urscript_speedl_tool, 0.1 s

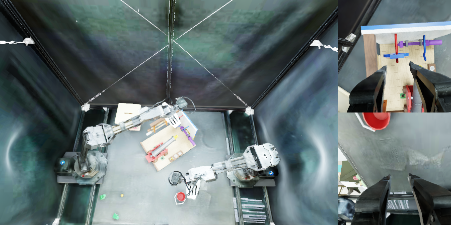R 170 1114 85, 17 97 -19, 25 14 96, 26. L 57 1003 457, 38 89 26, 56 0 -83, 34. Camera 1248, 2 90 44, 100 -2 0

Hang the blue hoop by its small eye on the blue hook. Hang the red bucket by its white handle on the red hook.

speedl(in_tool([0.056, -0.025, 0.035, 0.00, -0.07, 0.05]), a=5) # right
rq_move(151) # right
speedl(in_tool([0.000, -0.017, 0.003, 0.00, 0.00, 0.00]), a=5) # left
rq_move(115) # left
